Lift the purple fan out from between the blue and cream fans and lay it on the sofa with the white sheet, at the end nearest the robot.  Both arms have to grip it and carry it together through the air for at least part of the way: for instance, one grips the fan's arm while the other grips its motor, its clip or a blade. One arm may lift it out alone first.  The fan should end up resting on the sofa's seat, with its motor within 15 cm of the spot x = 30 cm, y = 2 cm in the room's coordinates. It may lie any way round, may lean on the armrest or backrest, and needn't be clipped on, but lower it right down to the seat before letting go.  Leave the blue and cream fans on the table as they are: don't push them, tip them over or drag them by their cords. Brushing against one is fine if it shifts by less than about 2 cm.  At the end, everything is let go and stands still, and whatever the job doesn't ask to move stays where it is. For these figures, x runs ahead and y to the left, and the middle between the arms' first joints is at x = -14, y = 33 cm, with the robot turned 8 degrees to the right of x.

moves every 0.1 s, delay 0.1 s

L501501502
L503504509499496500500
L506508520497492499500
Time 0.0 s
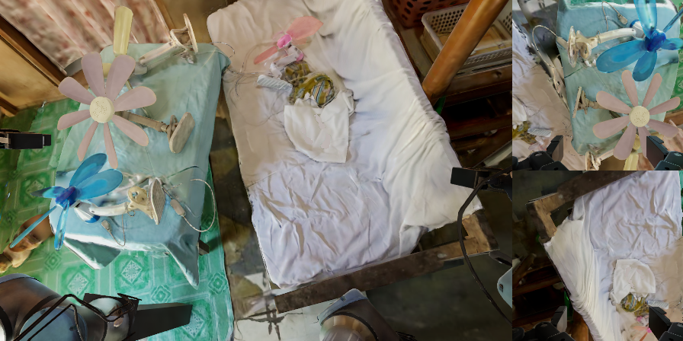C568 R591635297503589546401498512087 L378632322508588547401502514087

L510514534496487499500
L515521549494481498500
L519530562493476498500
L523541574492471498500
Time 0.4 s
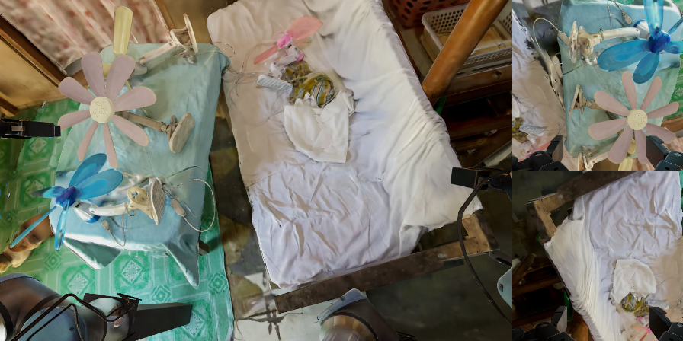C568 R591635297503589546401498512087 L380636329505589545400503505087

L526552583492467498500
L528564589493464498500
L530577593493461499500
L531590594494459500500
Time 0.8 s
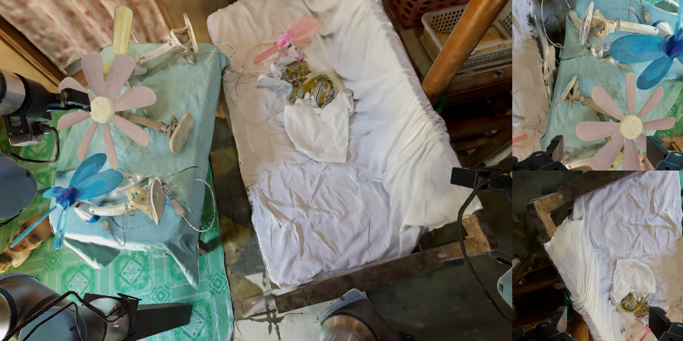C568 R591635297503589546401498512087 L386647348495592538402504478087

L524573572496468501500
L523582570497468502500
L522591568498467502500
L522605569499464503500
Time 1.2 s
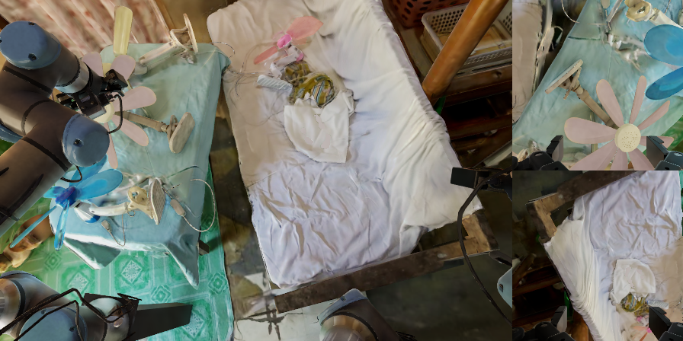C568 R591635297503589546401498512087 L392666368484594531413502450087

L517586554500472503500
L515593551501471504500
L513598546502471504500
L512606543503470505500
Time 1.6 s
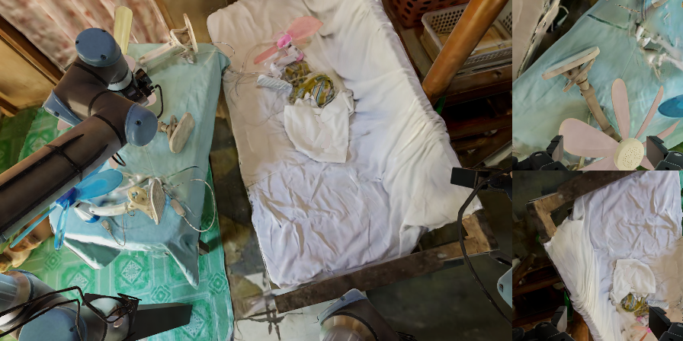C568 R591635297503589546401498512087 L396689382475593525429500429087

L510610539503470505500
L508606533504472505500
L505596526504476505500
L503579519503481504500
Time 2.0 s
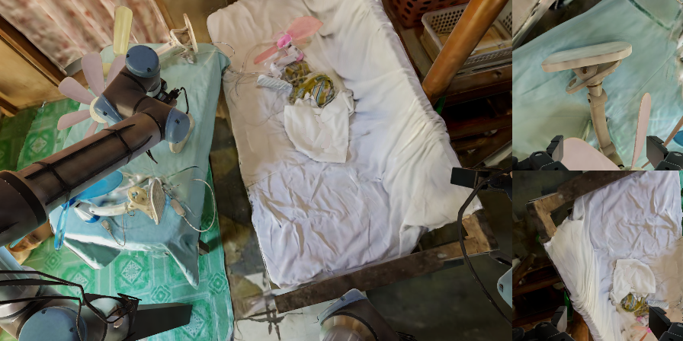C568 R591635297503589546401498512087 L399714392465592520449499414087

L502559513503486503500
L501538508502491502500
L501522505501495501500
L501511503
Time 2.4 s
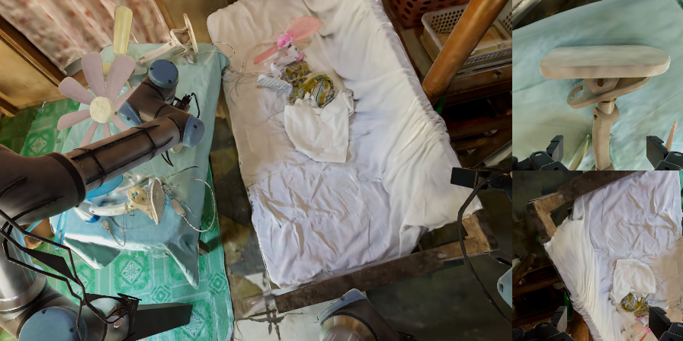C568 R591635297503589546401498512087 L399730395460590517460500408087

L501505502
L501502501
hold
hold
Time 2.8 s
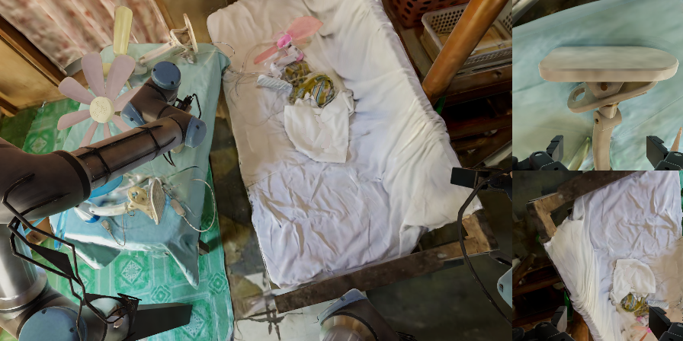C568 R591635297503589546401498512087 L399732396460590517462500408087

hold
L497505501500500500474
L493510501500500500474
L490515502500500500474
L487518502
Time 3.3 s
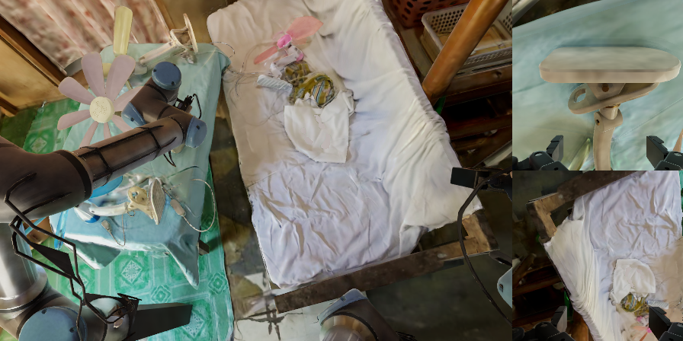C568 R591635297503589546401498512087 L399733396460590517462500408083

L486520502500500501482
L485521502
L485521502
L485521502
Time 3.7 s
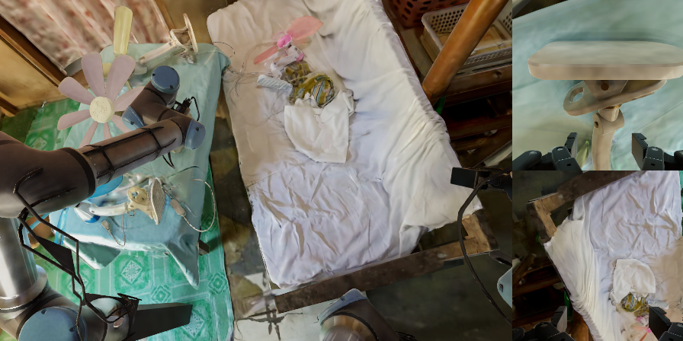C568 R591635297503589546401498512087 L396737397460590517462500408061

L488517501
L489517501
L489518501
L489520502
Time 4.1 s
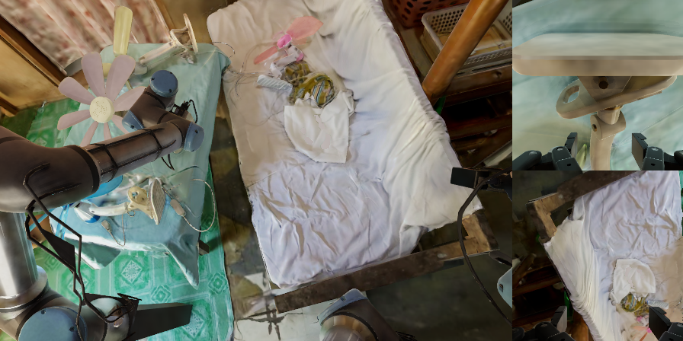C568 R591635297503589546401498512087 L393742397459590517462500408061

L488521502
L488522502
L488522502
L488523502
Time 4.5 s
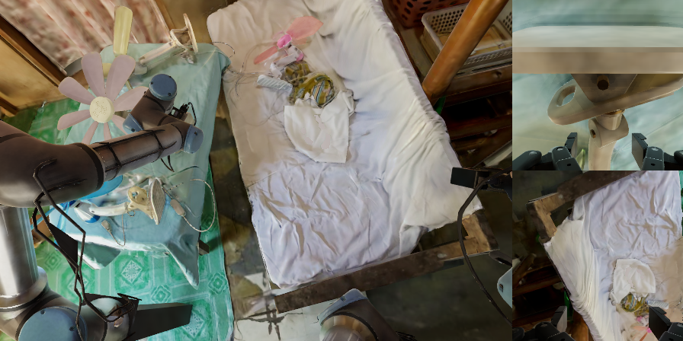C568 R591635297503589546401498512087 L391746398459590517462500408061

L488523502
L490518501
L492515501
L494512500
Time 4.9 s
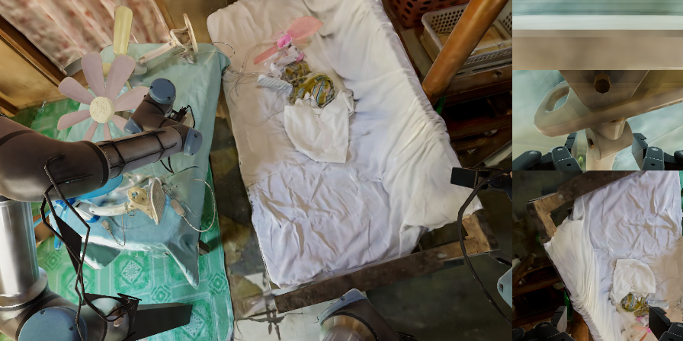C568 R591635297503589546401498512087 L389751398459590517462500408061

L495508500500501500460
L497506500500501500460
L497503499500501500460
L498502499
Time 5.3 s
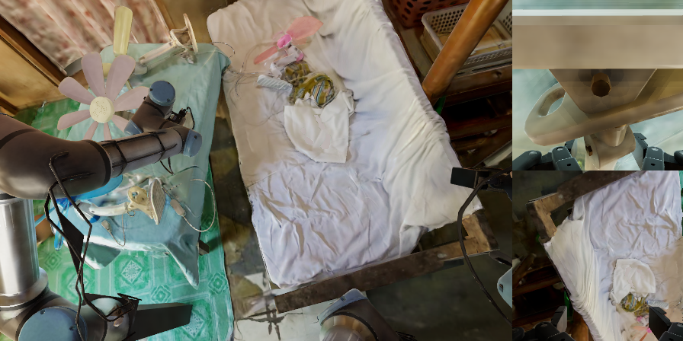C568 R591635297503589546401498512087 L388754399459590517461500408057

L498501499499500500460
L498501499499500500461
L498501499499500500463
L498501499499500500463
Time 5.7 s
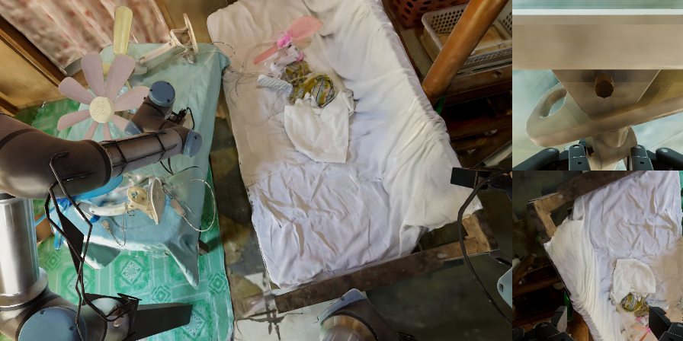C568 R591635297503589546401498512087 L388754399459590517461500408037

L498501499500500500463
L498501499
L498501499
L498501499
L498501499
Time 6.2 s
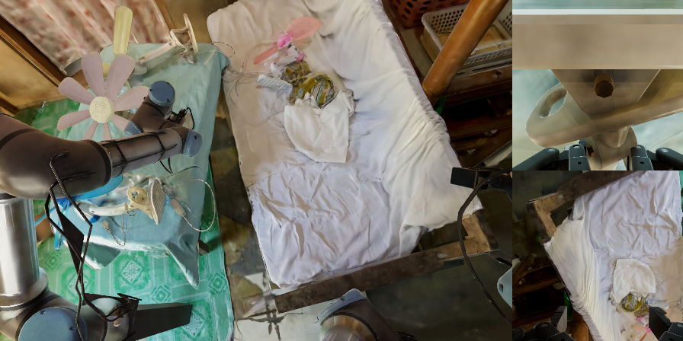C568 R591635297503589546401498512087 L388754399460590517461500408037

L500497499
L502494499500500501490
L507484500501500503490
L511474502501500505490
L517462504503500506490
L521454504503500507490
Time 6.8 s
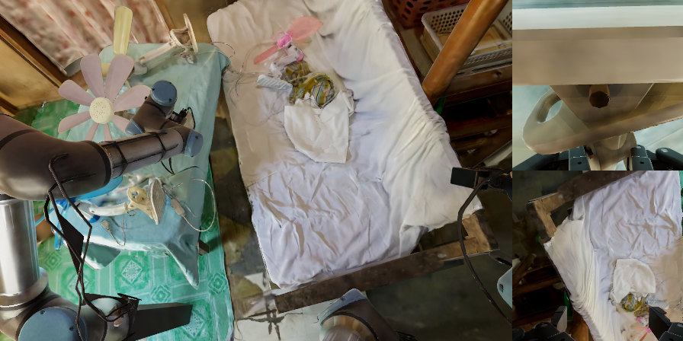C568 R591635297503589546401498512087 L389752398458589517461499408037

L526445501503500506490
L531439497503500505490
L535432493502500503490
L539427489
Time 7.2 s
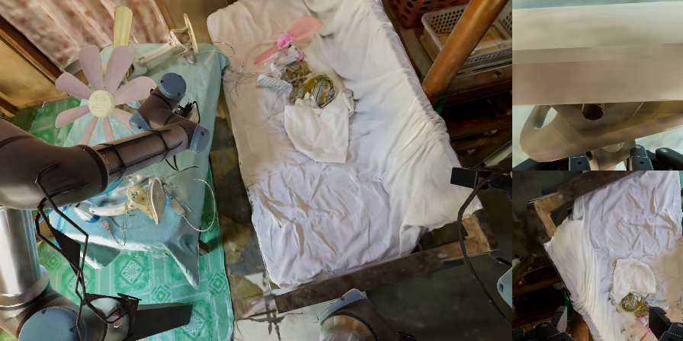C568 R591635297503589546401498512087 L395740399453586519461499408035

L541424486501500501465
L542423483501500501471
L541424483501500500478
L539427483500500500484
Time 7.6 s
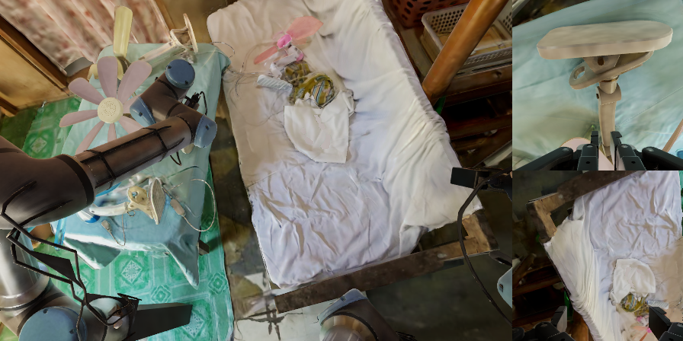C568 R591635297503589546401498512087 L405723396452585520461500408009

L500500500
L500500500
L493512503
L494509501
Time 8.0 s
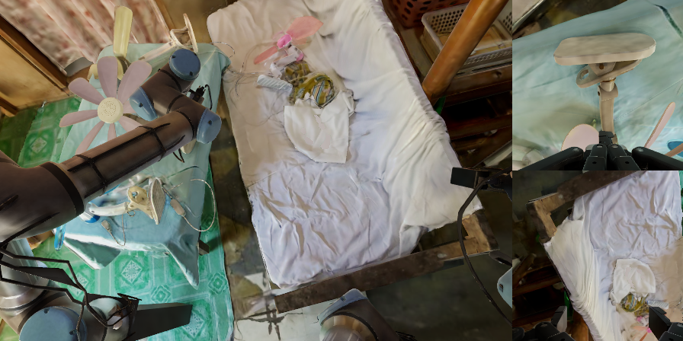C568 R591635297503589546401498512087 L409715394452585520461500408000

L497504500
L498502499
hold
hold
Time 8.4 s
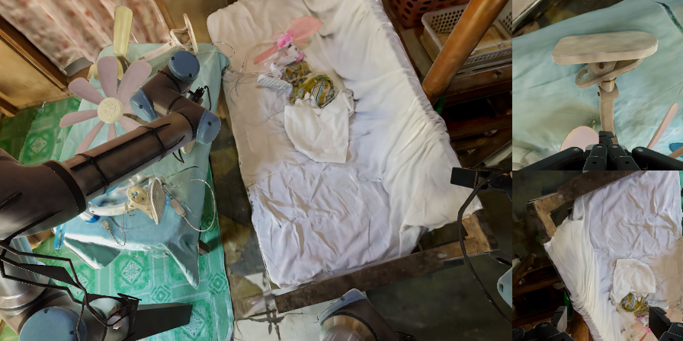C568 R591635297503589546401498512087 L409716395452585520461500408000

hold
L498506498500499499540
L498512497500499499540
L497517497499498498540
L497522496499497497540
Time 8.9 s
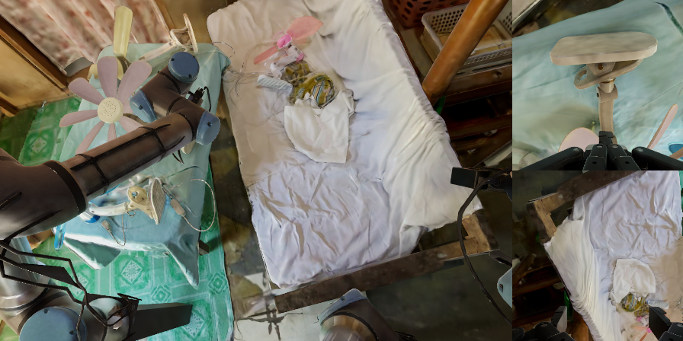C568 R591635297503589546401498512087 L408717394452586520461500408000

L497524496499497497540
L497525496499497496539
L497524496499497496525
L496524497499497497521
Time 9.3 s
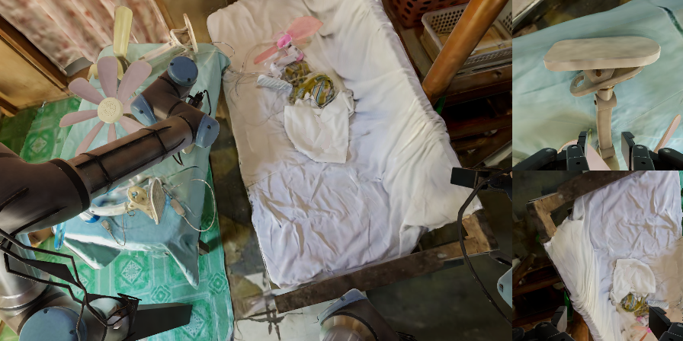C568 R591635297503589546401498512087 L408722393454587518464500407042

L496524497499498497516
L495524498499498497506
L494524498499498497500
L494524499498498497500
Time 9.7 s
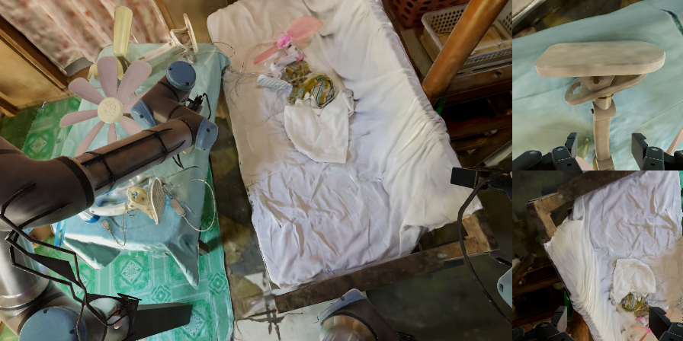C568 R591635297503589546401498512087 L407728393456588516465500406061

L493524499498498497500
L494523499499498498500
L492522500
L490521501
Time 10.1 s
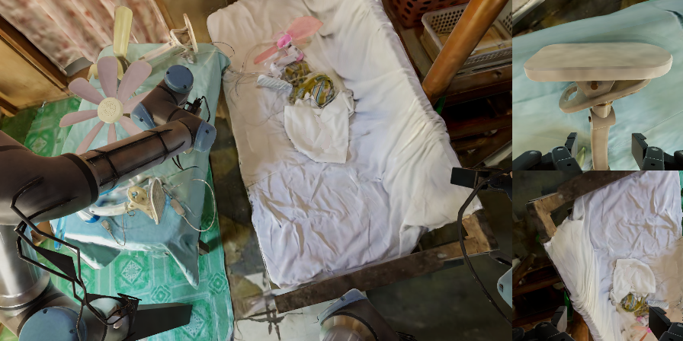C568 R591635297503589546401498512087 L406733392458589515467500406061

L489521502
L487521503
L487521504
L487521504
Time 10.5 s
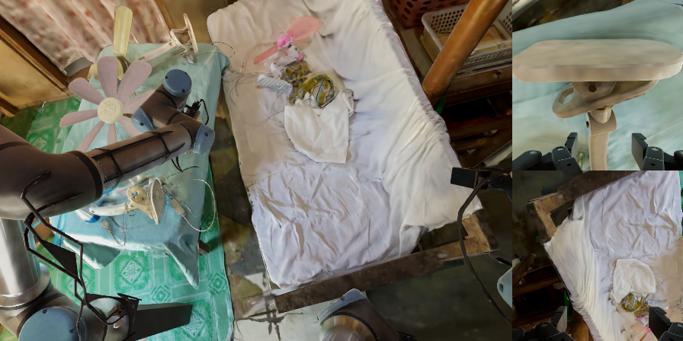C568 R591635297503589546401498512087 L404738393458590514468500405061

L487520504
L490515503
L491515503
L491514503
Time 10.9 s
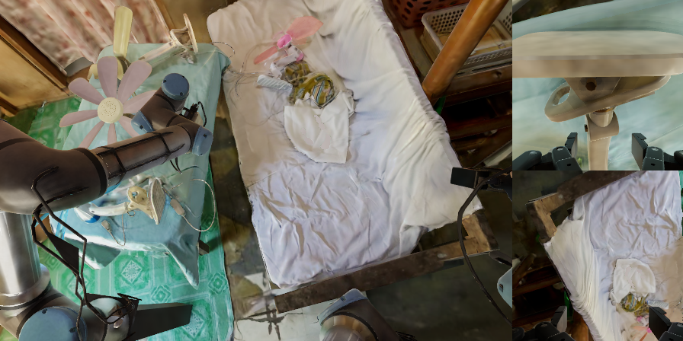C568 R591635297503589546401498512087 L401743393458590514468500405061

L492514503
L492514503
L492513502
L493512502
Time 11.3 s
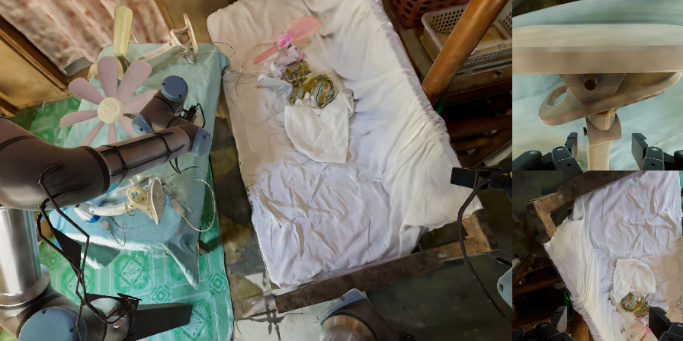C568 R591635297503589546401498512087 L399747394458590514468500405061

L493511502
L494510502
L495509502
L495508501
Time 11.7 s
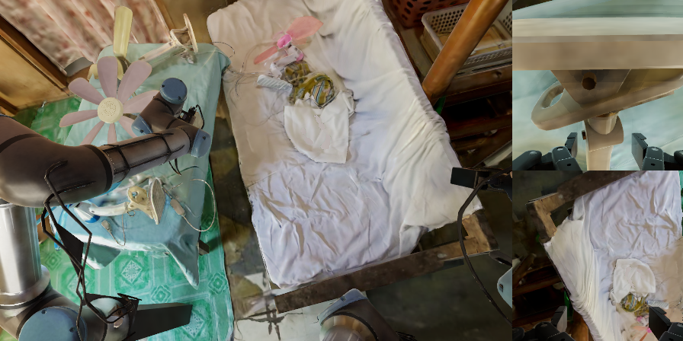C568 R591635297503589546401498512087 L397749395458590514468500405061

L496508501
L496507501
L496506501
L496506501
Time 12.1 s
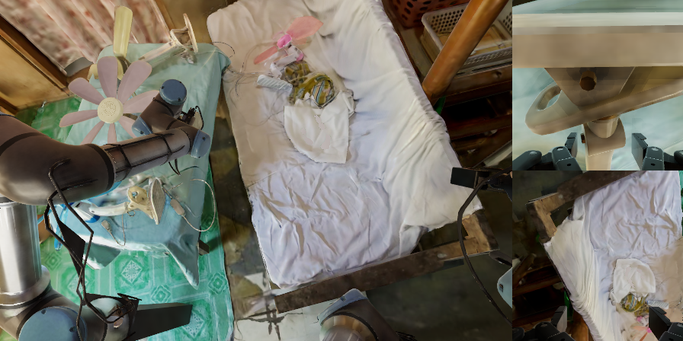C568 R591635297503589546401498512087 L396751395458590514468500405061

L497505501
L497505501
L497504501
L497504501
